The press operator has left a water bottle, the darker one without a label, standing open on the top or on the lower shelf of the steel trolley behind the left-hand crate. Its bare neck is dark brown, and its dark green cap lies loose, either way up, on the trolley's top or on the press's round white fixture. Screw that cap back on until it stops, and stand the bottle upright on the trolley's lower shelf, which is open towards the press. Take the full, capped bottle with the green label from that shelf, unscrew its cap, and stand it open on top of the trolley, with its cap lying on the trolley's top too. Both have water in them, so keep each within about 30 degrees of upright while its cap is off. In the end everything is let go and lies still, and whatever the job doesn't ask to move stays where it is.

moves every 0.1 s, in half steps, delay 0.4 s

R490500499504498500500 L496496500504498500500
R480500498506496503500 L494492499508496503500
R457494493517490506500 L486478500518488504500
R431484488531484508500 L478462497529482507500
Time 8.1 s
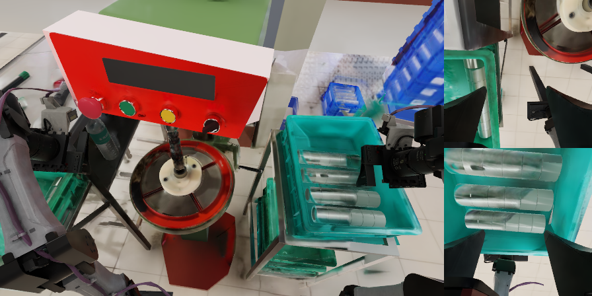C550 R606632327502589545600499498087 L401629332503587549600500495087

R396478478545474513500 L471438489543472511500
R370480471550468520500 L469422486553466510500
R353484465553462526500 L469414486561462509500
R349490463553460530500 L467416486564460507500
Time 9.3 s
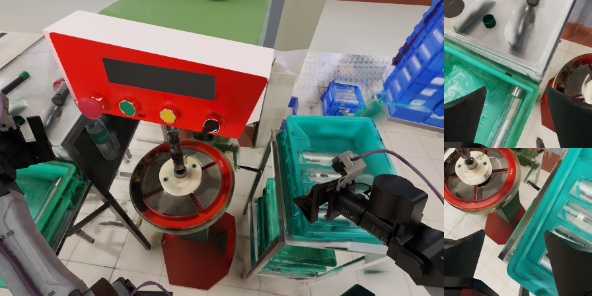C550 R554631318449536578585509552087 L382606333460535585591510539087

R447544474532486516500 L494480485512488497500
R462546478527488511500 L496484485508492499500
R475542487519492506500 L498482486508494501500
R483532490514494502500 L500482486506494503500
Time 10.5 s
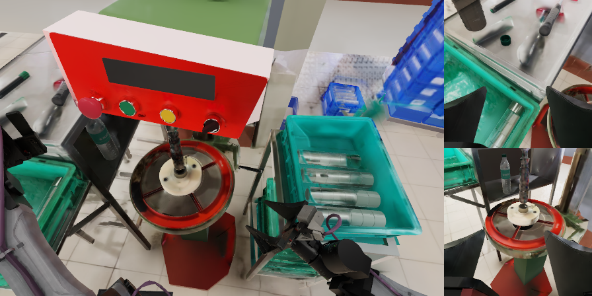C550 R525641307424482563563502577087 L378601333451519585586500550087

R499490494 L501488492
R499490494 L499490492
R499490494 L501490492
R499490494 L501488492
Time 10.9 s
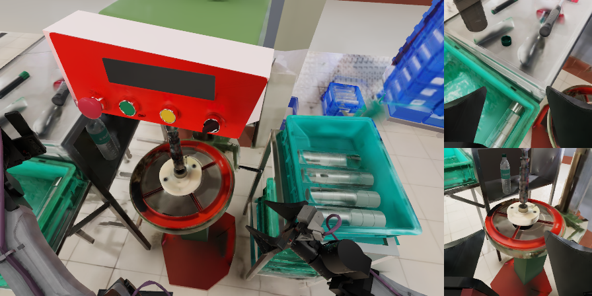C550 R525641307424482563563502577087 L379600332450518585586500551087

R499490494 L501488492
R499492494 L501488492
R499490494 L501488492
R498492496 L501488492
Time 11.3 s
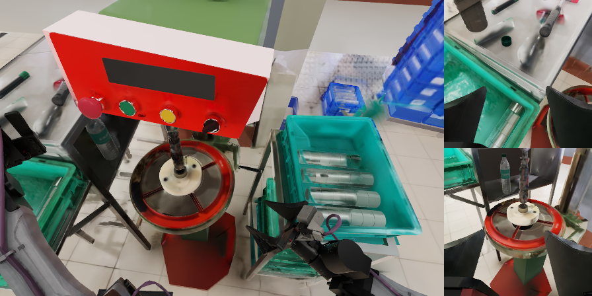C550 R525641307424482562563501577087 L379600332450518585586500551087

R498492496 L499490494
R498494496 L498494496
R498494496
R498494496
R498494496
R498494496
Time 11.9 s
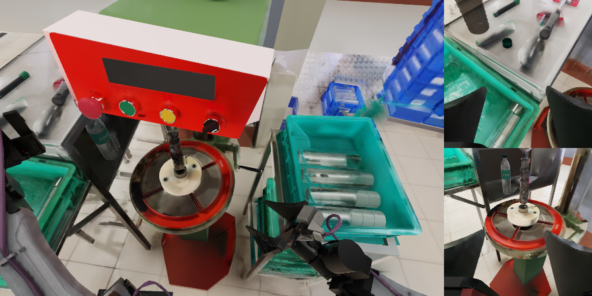C550 R525641307424482562563501578087 L379598331449516585586500551087

R498494496
R498494496
R498494496
R498494496
R500494498
R500496498
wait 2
R500474498495502506500 L510510503502500498500
R500452496491504511500 L519522506504502498500
R509446495470510517478 L551554516509504493500
R517440494453516521478 L576576525513504489500
R529446495433524526478 L595596533517506488500
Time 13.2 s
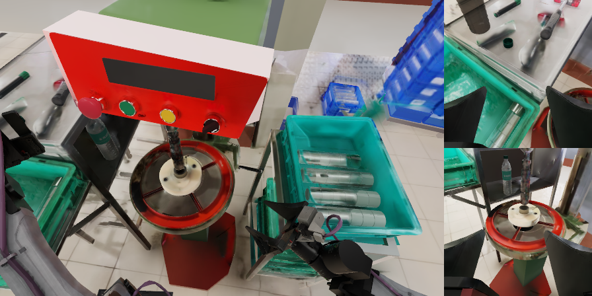C550 R524640307423482561562500578087 L379598331449516584585500552087

R536448498418532533490 L595602535518502486500
R540448499411538538495 L588610544514500483500
R542448499411542542500 L579614551512496483500
R541452497410546544500 L561618561506492487500
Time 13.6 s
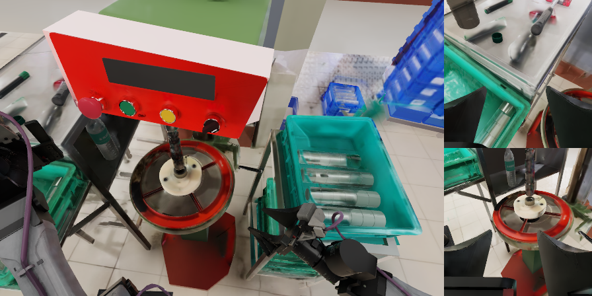C550 R524639303423494564563512577063 L387606334451510587587496549087

R537454496410548544500 L551622568501488490500
R531462493411550542500 L531622580494484495500
R529466493411552540500 L518632587488482501500
R526466487411552540500 L497614596487478505500
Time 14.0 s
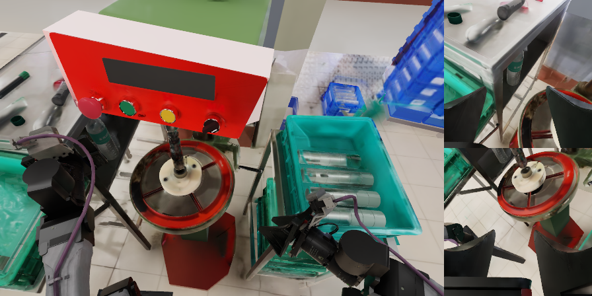C550 R531637300433523571572546553056 L404622343457502590589486543087

R522466482413552540500 L484594601489478509500
R517468478413552536500 L471596597486478513500
R515470474414552534500 L465592597486480515500
R509470473420550531500 L455594593488482517500
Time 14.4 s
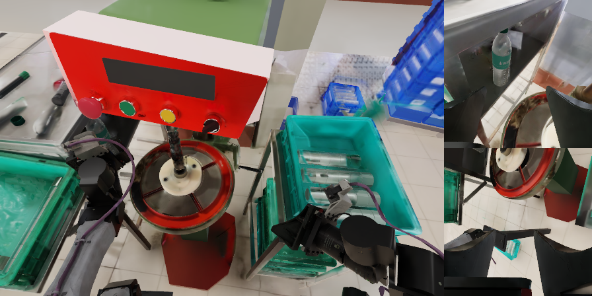C550 R539636296447551567574567507056 L411638359453499588587483546087

R507472473424546528500 L448600589488484517500
R505472476437540523500 L443596574488488515500
R502476482447534520500 L433588559488490513500
R499478488464526516500 L439566543493494511500
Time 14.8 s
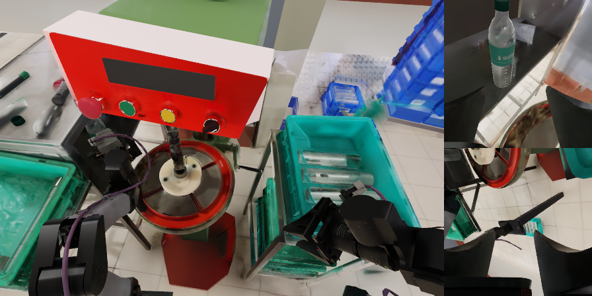C550 R544635292457575550563565457056 L405656376444501583582489556087

R499482492475520511500 L450552536495498509500
R498484498485514508500 L469536527495502509500
R502486504491510505500 L483526524495504507500
R503492506494508501500 L498514520497506506500
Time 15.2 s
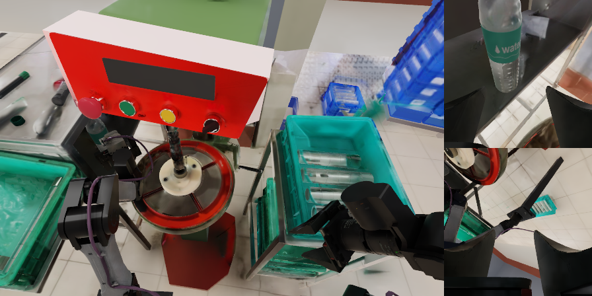C550 R546634288459585532547550427056 L396673387437501578578495563087

R506498505494508499500 L504508519497506506500
R506498505496508500500 L505514511496506504500
R505496507498508500500 L507524505492506503500
R505498507498506500500 L507522505492506503500
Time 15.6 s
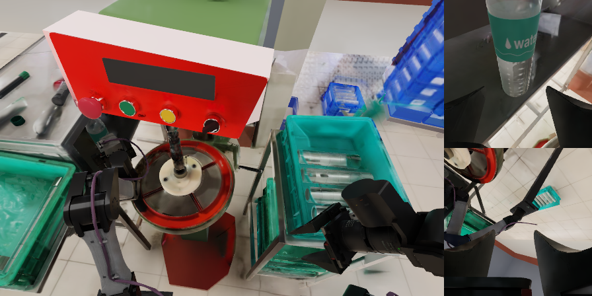C550 R546633286457586527542545421056 L389679389435501576576498565087

R505498507498506498500 L507522505492506503500
R505498507498506498500 L507522505492506503500
R505498507498506498500 L507522505492506503500
R505498507498506500500 L507522505492506503500
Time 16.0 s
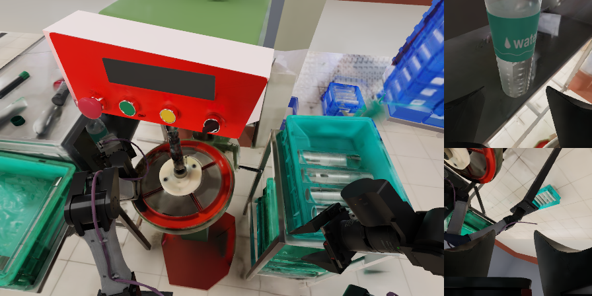C550 R546633286457587526542545421056 L389679389435501576576498565087

R505498507498506500500 L506518505494506501500
R506496505498506500500 L506510503496504502500
R504496504 L504504502
R504496504 L502504500
R504496504 L502504500
R504496504 L502504500
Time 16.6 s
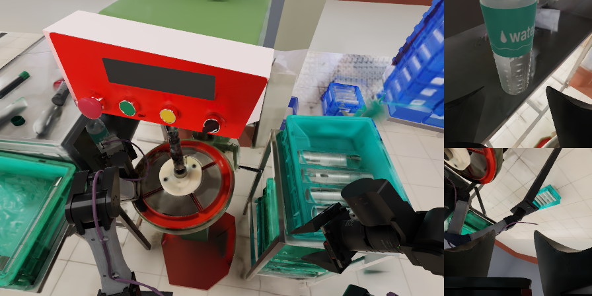C550 R546633286458587526541544420056 L390681389436502577577500564087

R504496504 L502504500
R504496504 L502504500
R502494502
R500496502
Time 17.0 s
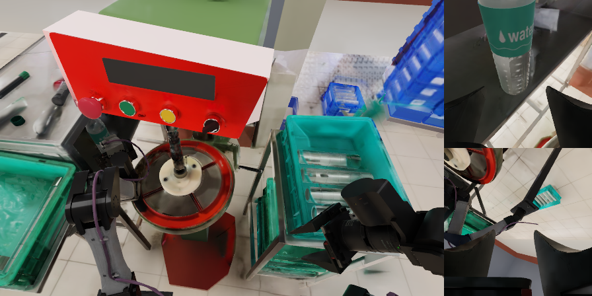C550 R546633286458587526541544420056 L390682389437502577577501563087

hold
hold
hold
L493502505
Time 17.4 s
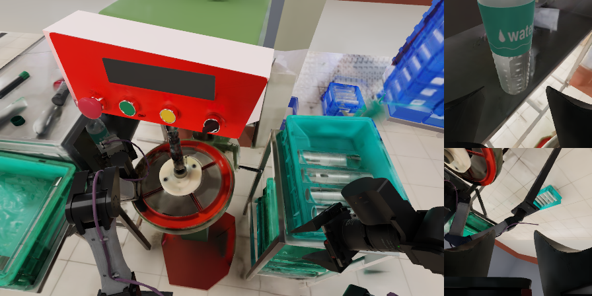C550 R547633287458587526540543419056 L390682389437502577577501563087

L485504510
L469504525500496500495
L453496537502494500495
L448486548506494501500
L452484547506496501500
L459484544
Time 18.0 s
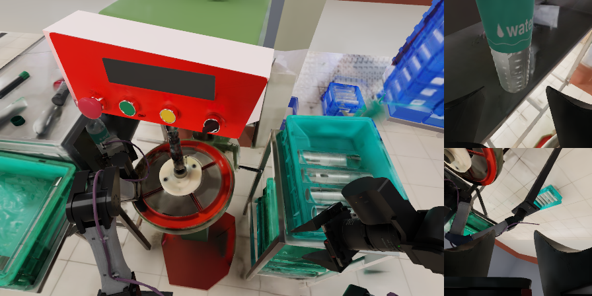C550 R546633287458587526540544419056 L389684390437504577578502563086

L473484529
L477482526
L479482526
L479484526504498500500
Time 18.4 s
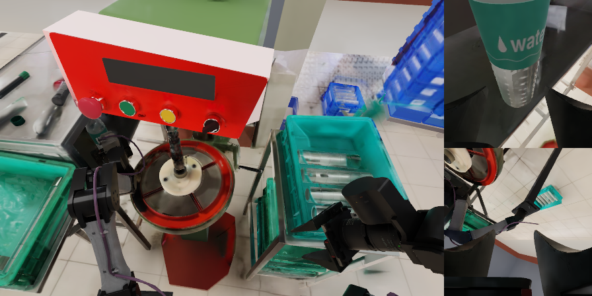C550 R546633287458587526539544419056 L382685396435504576576502565082

L479486522
L480486520
L480484520
L478484520
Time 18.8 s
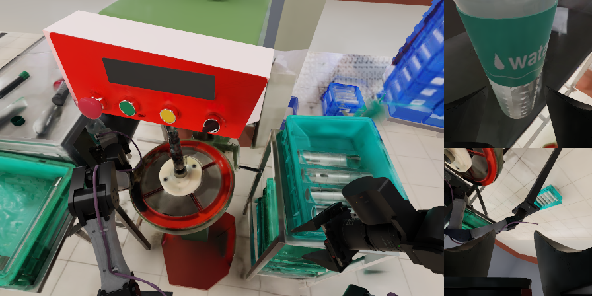C550 R546633287458587526539544419056 L379685399435504576576502565082

L480484518
L484484514
L489486509
L491484507
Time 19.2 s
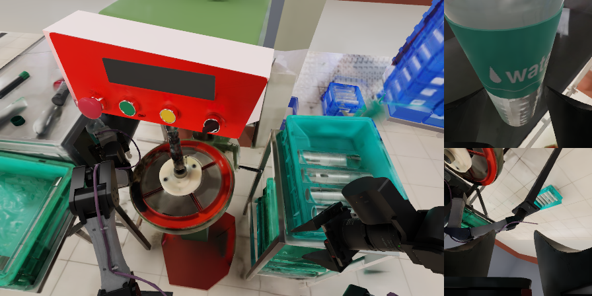C550 R546633287458587526539544419056 L377685402434504575575502566082

L491484507
L491484507
L491484507
L491484507
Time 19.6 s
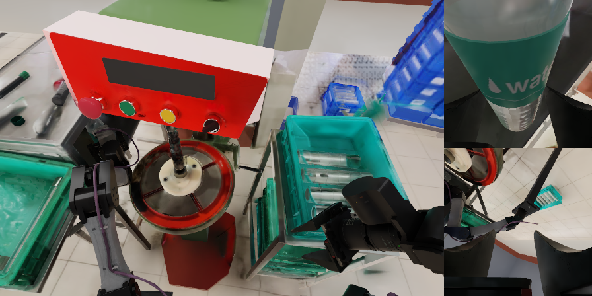C550 R546633287458587526539544419056 L376685403434504575575502566082

L493488505
L496494504
hold
hold
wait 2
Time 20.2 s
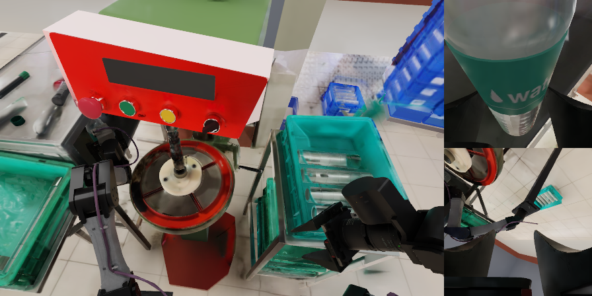C550 R546633287458587526539544419056 L375684404434503575575501566082

L498500500500498500460
L498500500500498500460
L498500500500498500460
L500498500500500500460
L500500500500500500460
L500498500502500500460
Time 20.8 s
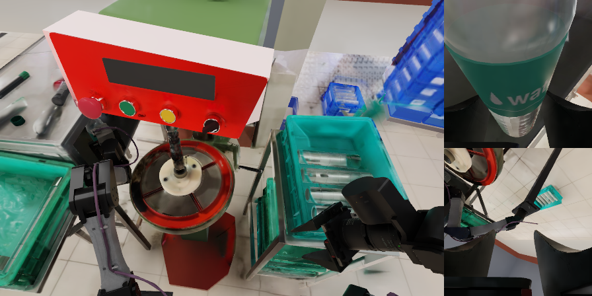C550 R546633287458587526539544419056 L375684404434503575575501566063

L500484500
L500468500
L500468500
L500468498
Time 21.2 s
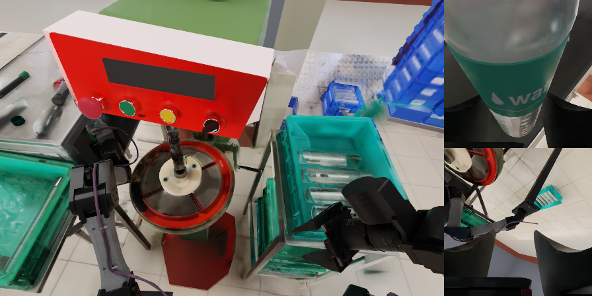C550 R546633287458587526539544419056 L375684404434503575575501566061

L500468498
L500468498
L500468498
L500468498
L500470498
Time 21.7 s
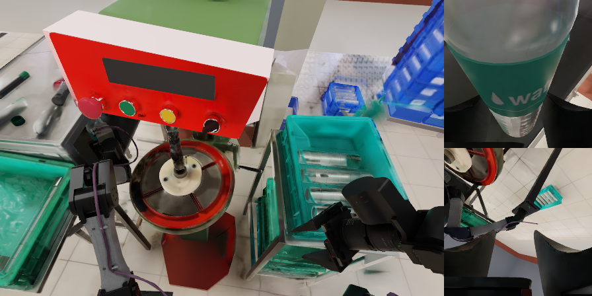C550 R546633287458587526539544419056 L375684404434504575575502566061

L500470496
L500470498
L500470498
L500470498
L500470496
L500470498
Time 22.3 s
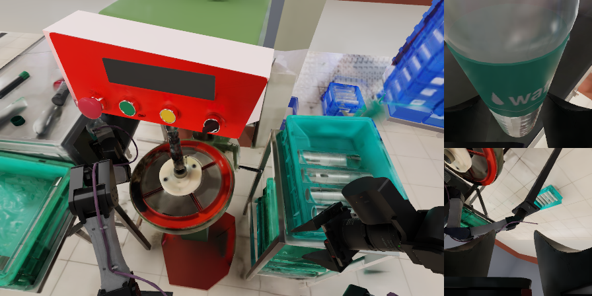C550 R546633287458587526539544419056 L375684404434504575575502566061

L500472498
L500472498
L500472498
L500472498
L500472498
L500472498
L500474498
L500474498
L500474498
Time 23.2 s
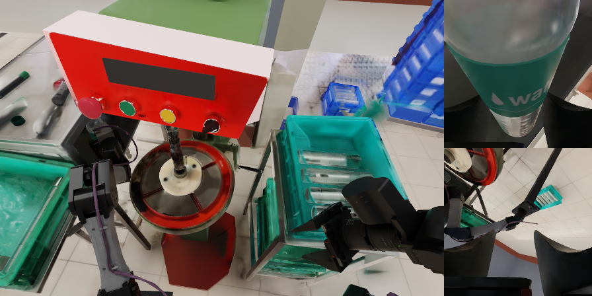C550 R546633287458587526539544419056 L375684404434505575575502566061

L500474498
L500474498
L500474498
L500476500
L500476502
L500478502
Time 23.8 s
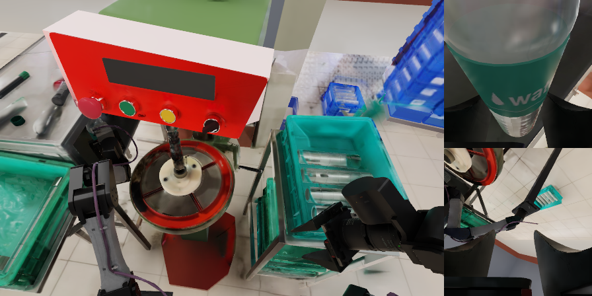C550 R546633287458587526539544419056 L375684404434505575575502566061

L500476502
L500476502
L498476502
L500476502
L500478502
L500476502
L498476502
L500476504
L500476504
L500476504
L500476504
L498476504
L498478504
L500478504
L500478504
L500478504
L498478504
L500478504
L500478504
L500478504
L500478504
L500480504
L500482504
L500486504
L500488504
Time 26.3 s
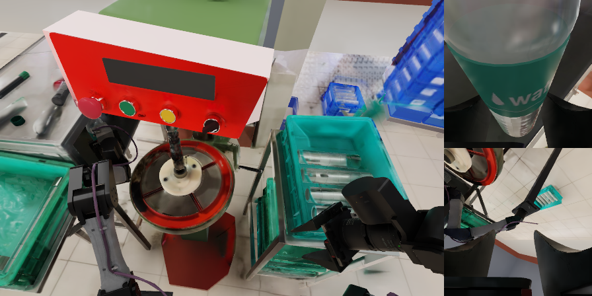C550 R546633287458587526539544419056 L375683403434506575575502566061

L500488504
L500490502
L500490502
L516486484
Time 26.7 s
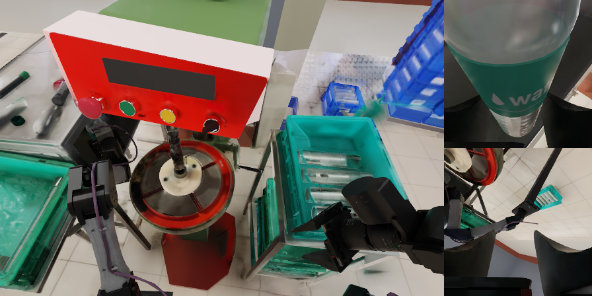C550 R546633287458587526539544419056 L375682404434505575575502566061

L534484466
L552486448
L559492442
L591488442497512506490
L617484441494524513490
L632472437494534513490
L636462439492542513490
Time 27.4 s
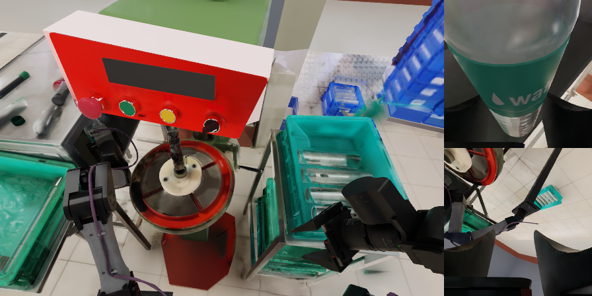C550 R546633287458587526539544419056 L378678397434502575575501566061

L636456437493548505490
L640452436496552500490
L643472432494554495490
L647494430491556491490
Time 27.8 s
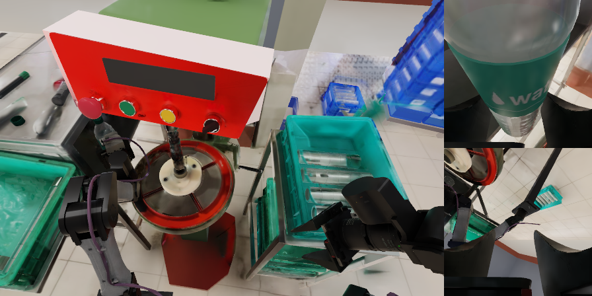C550 R546633287458587526539544419056 L396673385442499582581504558061

L651514431489558491490
L655520431491560491490
L659524434493560495490
L658530436490560499490
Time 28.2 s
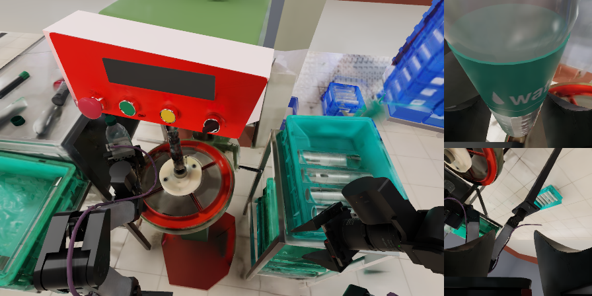C550 R546633287458587526539544419056 L416659372463497593593504537061

L658538436490562503490
L656544435491560507490
L657552433491560509490
L655560433488560513490
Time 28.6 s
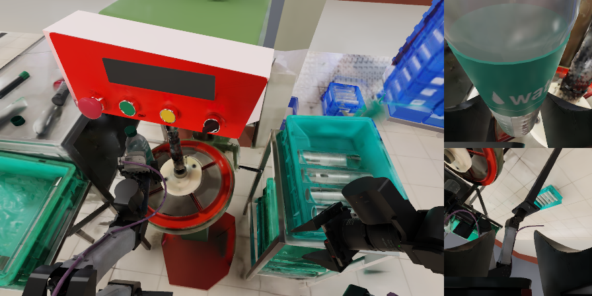C550 R546633287458587526539544419056 L440656359492497600600502508061

L649566431488560515490
L645564428490558517490
L644570424492558519490
L640580421490556521490
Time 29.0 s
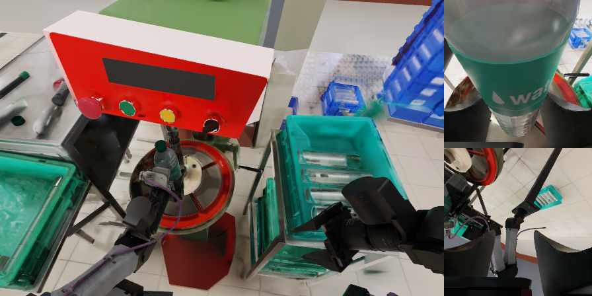C550 R546633287458587526539544419056 L465656347525496597597503475061

L634602419487556527490
L629614412488556531490
L626600418495554528490
L628584422499552524490
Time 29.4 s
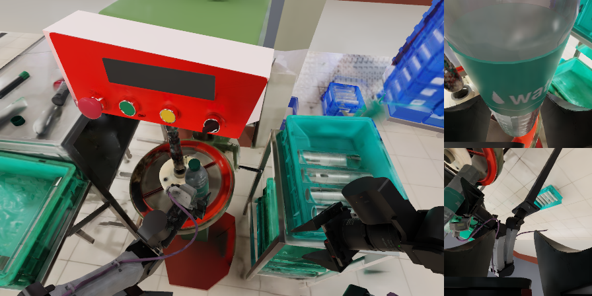C550 R546633287458587526539544419056 L489659335554495584584507446061

L611586428499546526490
L599584431499542524490
L583574439500536520490
L573570446500532520490
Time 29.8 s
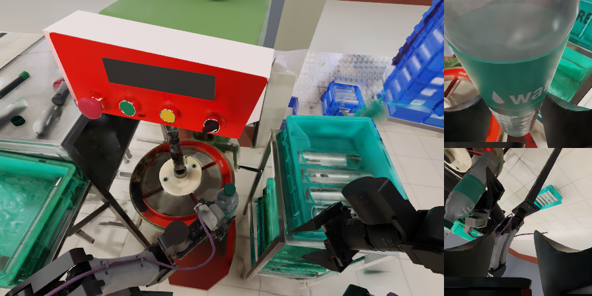C550 R546633287458587526539544419056 L510669321576501565564513424061

L560566454500528518490
L551560462500524516490
L540552470499518512490
L531546475499514512490
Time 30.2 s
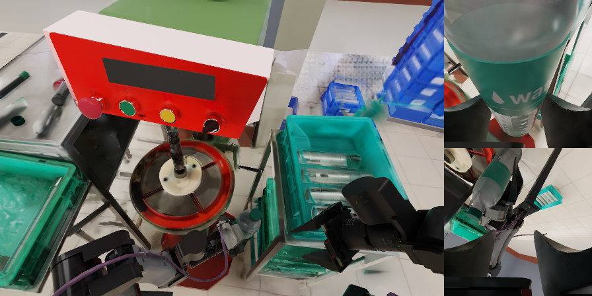C550 R546633287458587526539544419056 L523679310588509548546518413061

L524538485499510510490
L519534488499508510490
L510544487497508512490
L502554484494506513490
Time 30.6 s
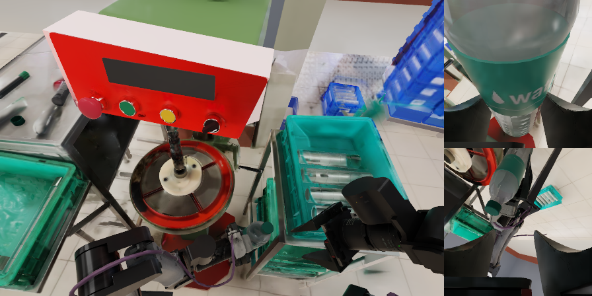C550 R546633287458587526539544419056 L529684305591512539536520409061

L502554484494506513490
L502554484494506515490
L500554486494506515490
L500552486494506513490
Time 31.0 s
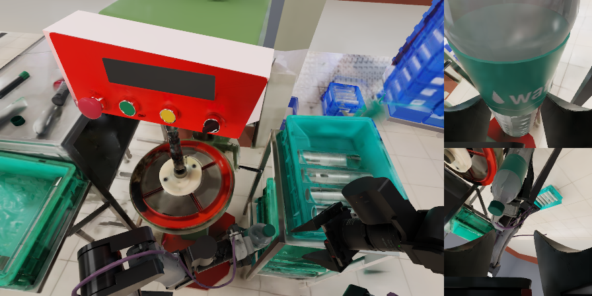C550 R546633287458587526539544419056 L529684304592512538535521409061

L500552486494506515490
L500552486494506515490
L500552486494506513490
L502550486494506513490
L500552486494506513490
L500552486494506513490
L500552486494506515490
L500554486492506515490
L500552486494506515490
L500500500500500500490
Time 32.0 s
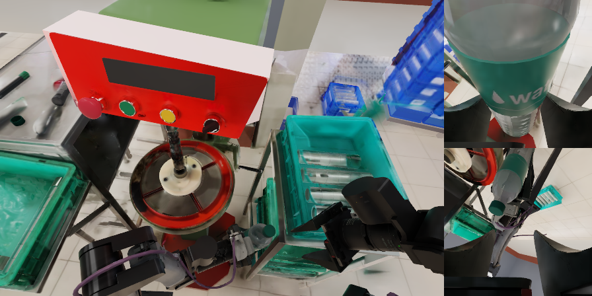C550 R546633287458587526539544419056 L530684304592512538535521409061

hold
L500504498
L501520494497502506490
L501530494497502508490
L501530494497502508490
L501530494497502508490
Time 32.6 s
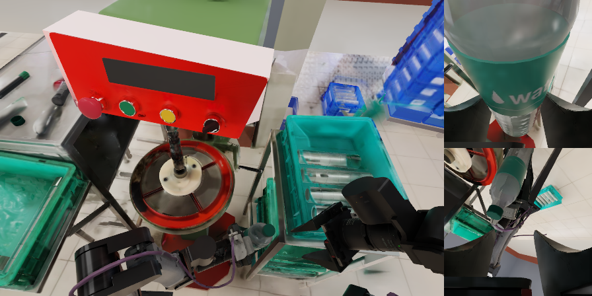C550 R546633287458587526539544419056 L530681304592509538535521409061

L501530494497502508490
L501530494495502507490
L501530494495502507490
L501530494497502508490
L501530494497502508490
L501530494497502508490
L501530494497502508490
L501530494497502508490
L500530496495502507490
L500532496495502509490
L501532494495502509490
L501530494497502508490
L501530494497502508490
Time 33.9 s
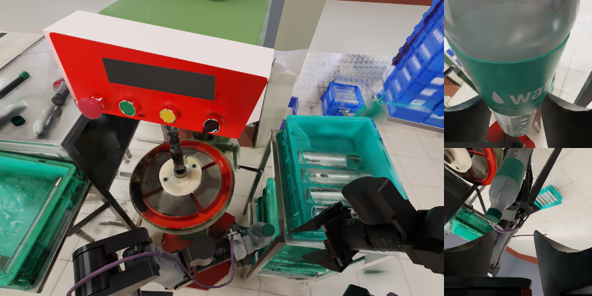C550 R546633287458587526539544419056 L530680304592508538536521409061

L501530494497502508490
L500532496495502509490
L500532496495502509490
L501530494495502507490
L501530494497502508490
L501530494497502508490
L501530494497502508490
L500532496495502509490
L500532496495502509490
L501532494495502509490
L501530494497502508490
L501530494497502508490
L501532494495502509490
L500532496495502509490
L500530496495502507490
L501530494497502508490
L501530494497502508490
R494500503498498498500 L501530494497502508490
R489500507499498494500 L500532496495502509490
R472500517495494487500 L500532496495502509490
R459500521494490481500 L501532494495502509490
R448502530493488475500 L501530494497502508490
R448504532493488471500 L501530494497502508490
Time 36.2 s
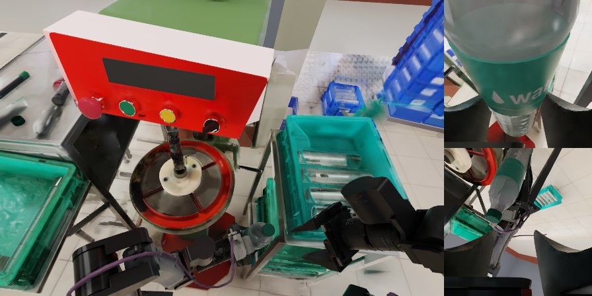C550 R546633287459587526540543419056 L530680304592508538536521409061

R463502526499490478500 L501530494497502510490
R471502521502492484500 L500532496495502509490
R478504518504492486500 L500530496495502507490
R478508516504492486500 L501530494497502508490
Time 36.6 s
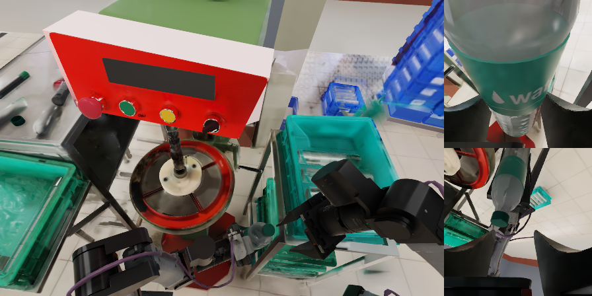C550 R539634291468593516548531418056 L530680304592508538536521409061

R483510512503492488500 L501530494497502508490
R489512507503494490500 L501530494497502508490
R496512504505494494500 L500530496495502509490
R496516502505496494500 L500532496495502509490
